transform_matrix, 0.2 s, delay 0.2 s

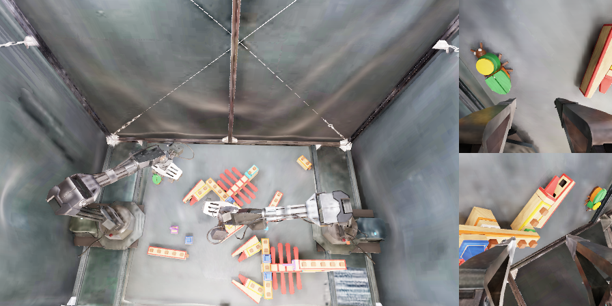R 76 70 127, 42 42 -80, 3 88 48, 55. L 190 275 107, -3 2 -100, -47 -88 -1, 46. Camera -220 17 1235, 43 -1 -90, 2 -100 2
right matrix: -0.906 0.034 0.422 0.076 0.230 0.875 0.425 0.070 -0.355 0.482 -0.801 0.127; gripper: 0.055
left matrix: 0.884 -0.467 -0.027 0.190 -0.467 -0.884 0.021 0.275 -0.034 -0.006 -0.999 0.107; gripper: 0.046

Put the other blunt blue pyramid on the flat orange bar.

right matrix: -0.866 0.348 0.358 0.054 0.483 0.768 0.421 0.098 -0.128 0.538 -0.833 0.128
left matrix: 0.884 -0.467 -0.027 0.190 -0.467 -0.884 0.020 0.275 -0.033 -0.005 -0.999 0.107; gripper: 0.047
